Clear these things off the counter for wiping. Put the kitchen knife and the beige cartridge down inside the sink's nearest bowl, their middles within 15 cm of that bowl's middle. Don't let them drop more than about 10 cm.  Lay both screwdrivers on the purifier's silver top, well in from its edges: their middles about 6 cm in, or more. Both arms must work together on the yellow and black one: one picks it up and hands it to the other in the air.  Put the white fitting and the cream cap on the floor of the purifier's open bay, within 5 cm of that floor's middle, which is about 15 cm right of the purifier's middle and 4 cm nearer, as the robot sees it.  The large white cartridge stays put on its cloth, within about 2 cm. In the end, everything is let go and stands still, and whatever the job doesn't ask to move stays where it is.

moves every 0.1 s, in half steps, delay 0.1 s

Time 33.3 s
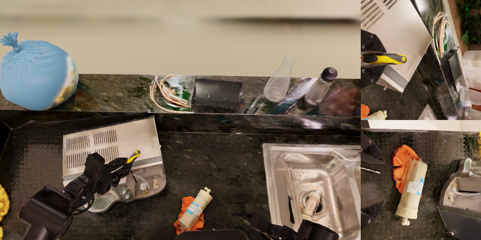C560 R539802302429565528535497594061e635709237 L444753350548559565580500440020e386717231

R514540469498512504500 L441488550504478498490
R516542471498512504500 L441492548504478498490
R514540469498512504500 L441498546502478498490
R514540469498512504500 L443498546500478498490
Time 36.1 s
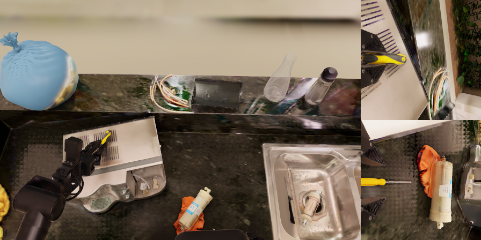C560 R546821289431560541551500586044e630717226 L418757371526556579595500469024e387721238

R498504504500500500466 L493476482500500498505
R500498504500500500477 L490470477
R500500504500500500487 L492470474
R493474509500500500487 L492470474
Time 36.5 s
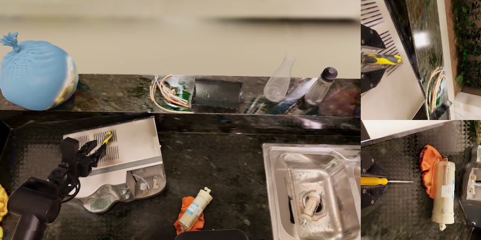C560 R545823289431561540550500586014e630718226 L417752368526556579595500468032e387721236

R483448515500500500487 L492470474
R471432522 L492470474
R468434524502500504490 L492470476
R466436528 L495482486
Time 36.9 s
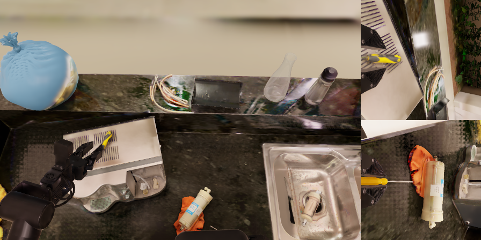C560 R542814292431561540551501586014e633714228 L416746363526556578595499468032e387720233

R466440532 L498496494
R462438537504498502490 L500504496
R460438537 L500502496
R460438539
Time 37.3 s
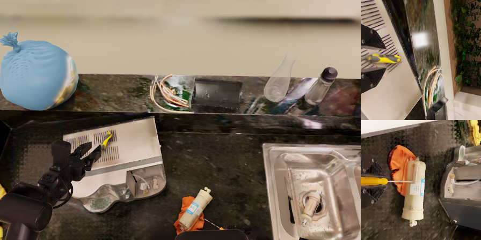C560 R535803297431560540550501586014e634711231 L416745362526556579595499469032e387720232

R460438539502498504490
R461440541
R459442541
R457440543
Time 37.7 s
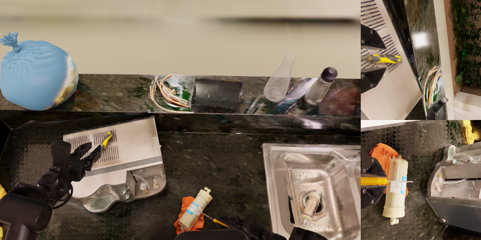C560 R528793304430560539550501587014e634712234 L416745362526556579595499469032e387720232

R457438543504498504490
R457438543506498504490e481538511
R457440543e477544514
R457440541
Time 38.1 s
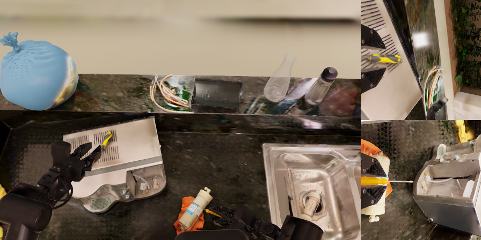C560 R520783311429559539549501587014e631718237 L416745362526556578595499469032e387720232

R457438543504498504490
R457438545504498504490
R457440545
R455440545504500504490
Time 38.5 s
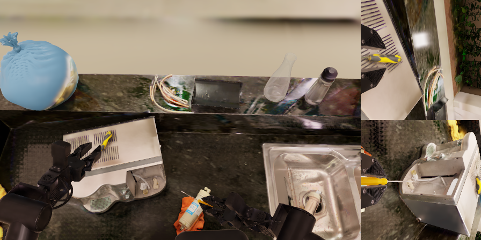C560 R512774318429558539548501587014e625726243 L416745362526556578595499469032e387720232

R453442545504498504490
R453446545504498504490
R453450547
R451454547
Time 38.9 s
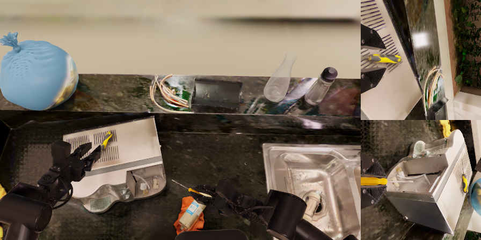C560 R504764326428557539548501588014e617734254 L416745362526556579595499469032e387720232

R449454547504498504490
R449458547
R449464545e438518558
R447466546e436514558
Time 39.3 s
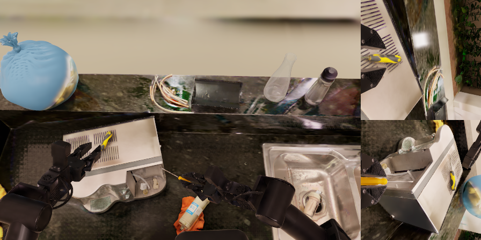C560 R495757335427556539547500588014e606738266 L416745362526556579595499469032e387720232

R445466548
R447472550502498504490
R445474550
R447482548
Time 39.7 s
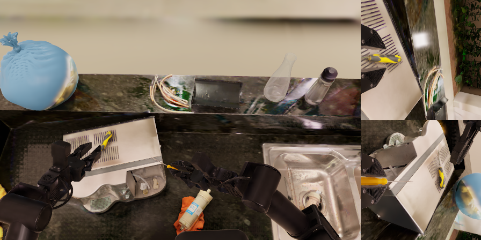C560 R484752344426554539547500588014e594739277 L416745362526556579595499469032e387720232

R445482548
R445486548
R445486548502498502490
R445488548
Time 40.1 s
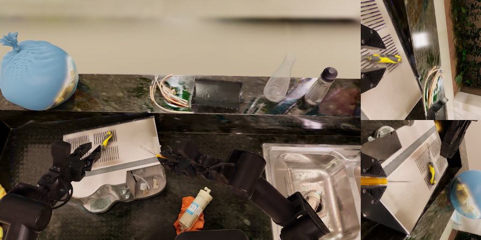C560 R474750354425554539547500588014e584737286 L416745362526556579595499469032e387720232

R445492550
R443494548502498502490
R445496546e466468536
R468500528e486474527
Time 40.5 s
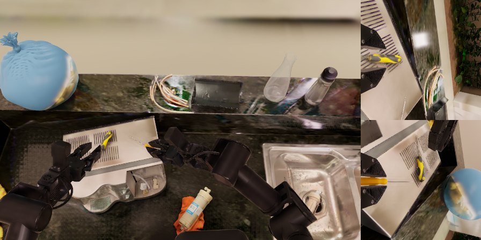C560 R463749363424553539546500589014e576733292 L416745362526556579595499469032e387720232

R474502526
R470506528
R468508526500500502490
R479504517
